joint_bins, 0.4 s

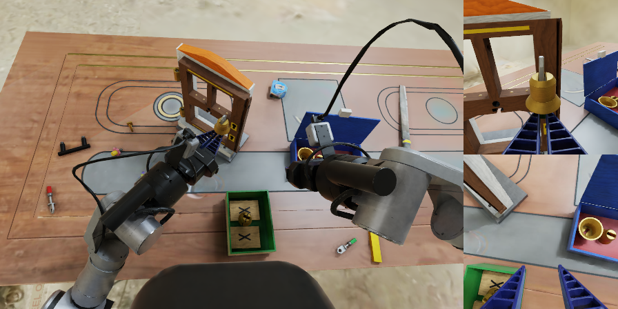R joints -58 -97 32 -139 -83 70 -31, 371 -225 167, 55 15 -82, 17 -98 -7, 41. L joints -18 14 -20 -129 23 44 94, 454 -42 194, 75 -66 -4, -66 -75 -3, 9. Camera 141 -7 723, 43 -10 -90, -5 -99 9

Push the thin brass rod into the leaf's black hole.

156 88 131 129 129 88 123 90 116 110 133 140 96 135 110 0
